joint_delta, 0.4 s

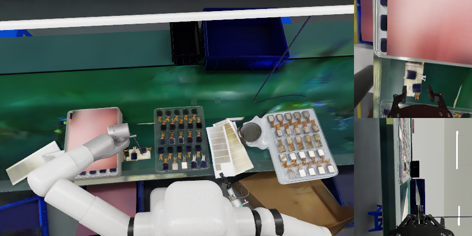R joints -25 56 -62 -102 -43 34 -65, 214 -189 49, 94 34 0, 1 0 100, 2. L joints -124 51 142 -109 137 -49 49, 362 294 122, -1 9 -100, 98 19 0, 46. Camera 48 57 1271, 38 -2 -93, -5 -100 0

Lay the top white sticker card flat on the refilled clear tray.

R613585522511406290610498 L500500500500500500500501
